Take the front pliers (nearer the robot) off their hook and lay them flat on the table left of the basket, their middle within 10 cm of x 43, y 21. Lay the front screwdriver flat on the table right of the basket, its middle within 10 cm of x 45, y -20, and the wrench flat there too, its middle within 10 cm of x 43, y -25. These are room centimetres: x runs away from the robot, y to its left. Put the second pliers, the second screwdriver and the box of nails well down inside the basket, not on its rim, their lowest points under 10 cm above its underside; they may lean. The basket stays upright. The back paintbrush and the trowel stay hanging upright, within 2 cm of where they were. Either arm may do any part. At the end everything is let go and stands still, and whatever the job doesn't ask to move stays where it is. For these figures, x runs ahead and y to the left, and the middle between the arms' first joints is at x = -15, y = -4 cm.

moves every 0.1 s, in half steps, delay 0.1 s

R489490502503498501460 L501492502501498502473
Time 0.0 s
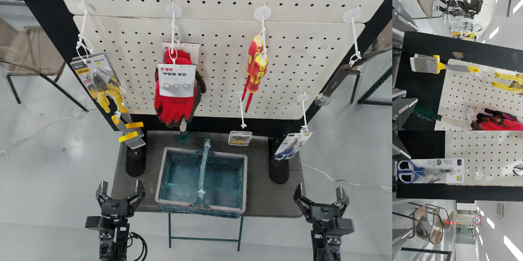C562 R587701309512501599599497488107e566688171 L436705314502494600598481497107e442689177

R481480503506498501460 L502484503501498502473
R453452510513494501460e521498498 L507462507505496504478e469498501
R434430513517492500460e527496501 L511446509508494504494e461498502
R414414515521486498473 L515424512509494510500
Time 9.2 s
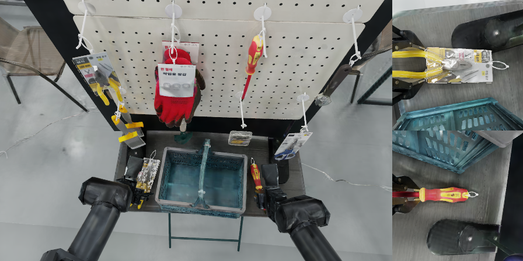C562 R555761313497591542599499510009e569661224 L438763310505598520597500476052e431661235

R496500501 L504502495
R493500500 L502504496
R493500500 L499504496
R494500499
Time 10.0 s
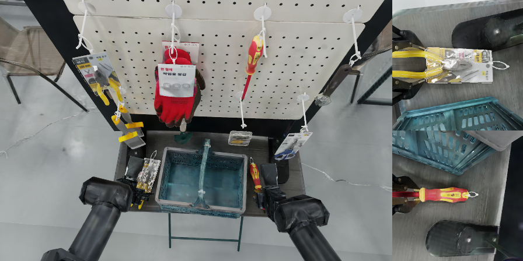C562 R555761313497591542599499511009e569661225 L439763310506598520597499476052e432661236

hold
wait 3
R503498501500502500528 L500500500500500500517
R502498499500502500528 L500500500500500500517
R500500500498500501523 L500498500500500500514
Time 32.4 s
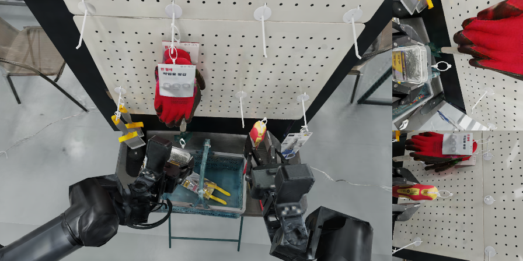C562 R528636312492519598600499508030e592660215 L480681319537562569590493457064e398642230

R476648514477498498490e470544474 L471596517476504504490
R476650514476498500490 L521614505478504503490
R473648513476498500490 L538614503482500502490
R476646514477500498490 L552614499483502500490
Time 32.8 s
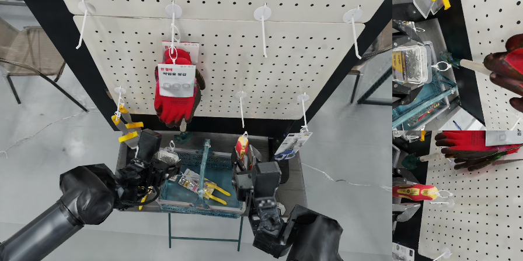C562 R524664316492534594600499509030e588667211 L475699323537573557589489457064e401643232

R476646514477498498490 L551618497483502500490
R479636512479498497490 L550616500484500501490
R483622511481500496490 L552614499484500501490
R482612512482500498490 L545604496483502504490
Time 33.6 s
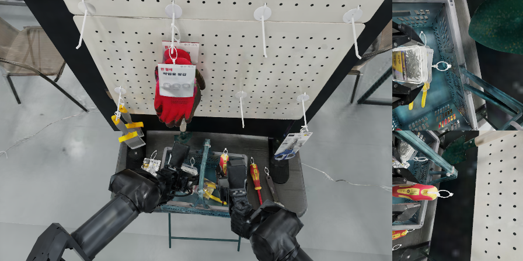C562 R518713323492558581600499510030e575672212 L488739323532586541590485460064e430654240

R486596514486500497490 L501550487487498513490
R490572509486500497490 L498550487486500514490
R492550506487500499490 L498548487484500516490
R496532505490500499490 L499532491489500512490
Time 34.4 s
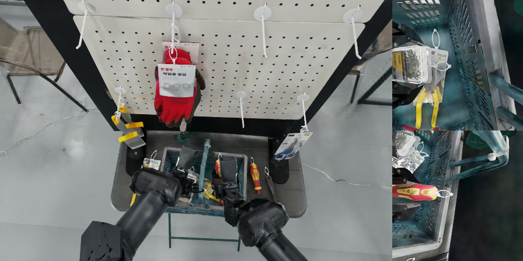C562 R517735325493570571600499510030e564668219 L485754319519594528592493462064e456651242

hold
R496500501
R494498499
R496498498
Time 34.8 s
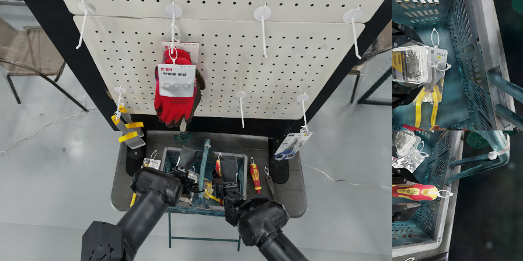C562 R517735326493570571599499510030e564667220 L486754319519594528592493462064e457651242

hold
hold
hold
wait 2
R500500500500502500517 L500500500500500500514
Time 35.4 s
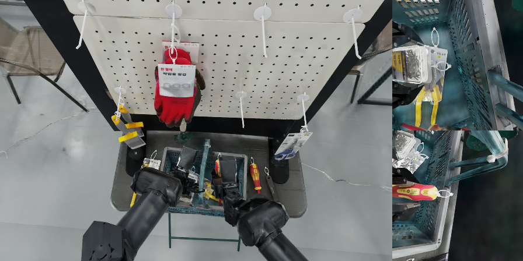C562 R516734326493570571599499511030e564668220 L486754319519594528592493462064e457651242

R500500500500502500517 L500500500500500500514
R497500499500500500514 L500498500500500500512
hold
R497492492 L502490503503500498500
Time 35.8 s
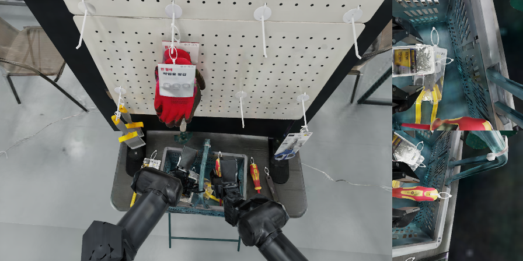C562 R517734326494570571600499510045e565668219 L486754319519594528592493462076e455651242

R500484486e528498498 L503482505507500493500
R509470474503500501500e548502489 L511458512515502483500
R515454468505500497500 L510440518522502475500
R511448459504500499500 L500422514527504475500
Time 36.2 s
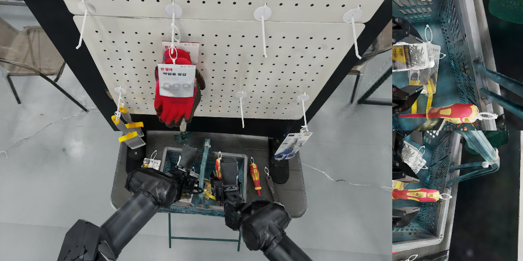C562 R516731323493569572600500510045e569668219 L489749321525591533591490461076e445653242

R509448453506498501500 L484416506526506478500
R518444452507500500500 L456404491527508487500
R519442449507500500500 L431396479527508497500
R523434444510500501500 L413394472526508502500
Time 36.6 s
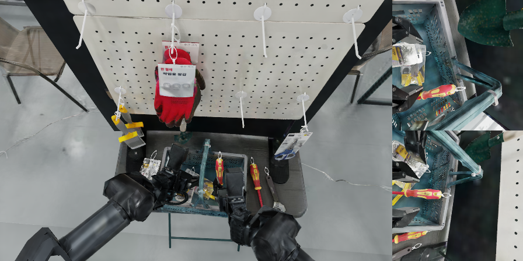C562 R519718312493566575600499510045e581670211 L488728322541577549587485452076e418654235

R529426439512502499500 L409394469526506502500
R531424436513502501500 L412398455524498503500
R531424436513500501500 L417402440524492503500
R530436444510500501500 L434420427520488501500e413468414
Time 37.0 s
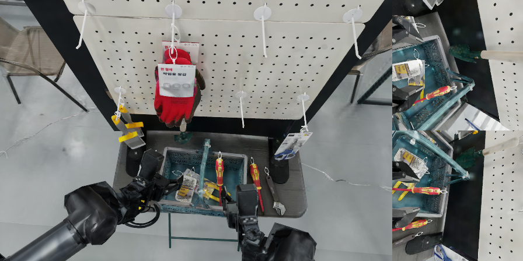C562 R524703300494560580600499509045e591671203 L473707316541567562586494449076e395647224

R525446454510502501500 L440436422516484502500e428470418
R518464469507502500500 L462464436507488500500
R511478481 L475480456504492499500
R507490493 L488492479
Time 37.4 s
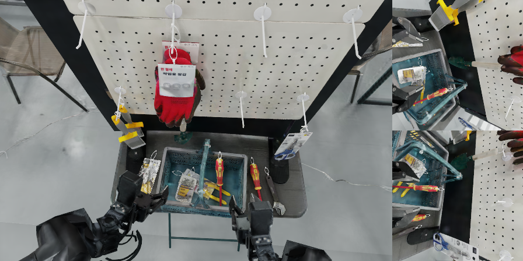C562 R527694292494555583600499508045e598670197 L463694304535560572590499457076e383642211

R506496498 L495498489
R504500499 L498500497
R504500499
hold
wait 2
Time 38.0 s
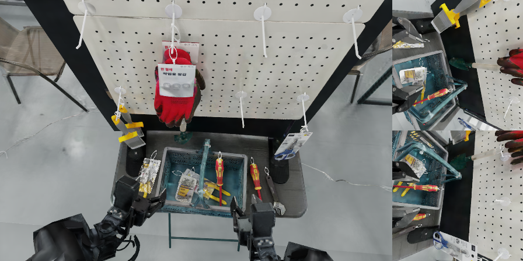C562 R528693292494555583600499508045e599669197 L462694302534559573591499458076e382641209

hold
hold
hold
hold
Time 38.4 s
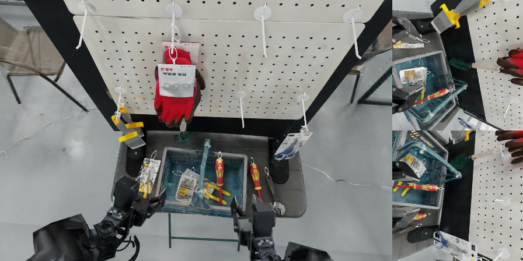C562 R528693292494555583600499508045e599669197 L462694302534559573591499458076e381641209

hold
hold
hold
hold
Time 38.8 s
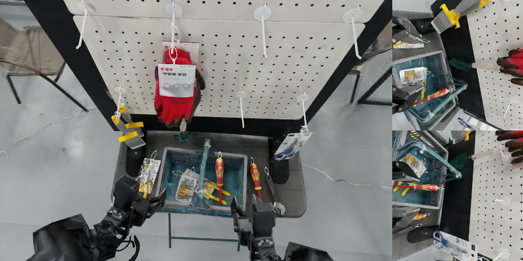C562 R528693292494555583600499508045e599669197 L462694302534559573591499458076e381641209

hold
hold
hold
hold
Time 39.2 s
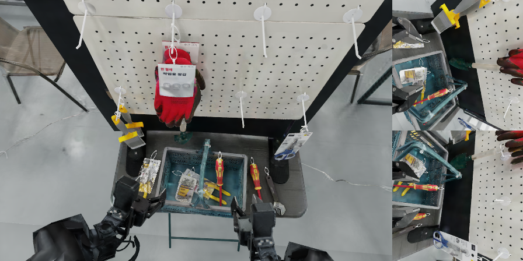C562 R528693292494555583600499508045e599669197 L462694302534559573591499458076e381641209

done
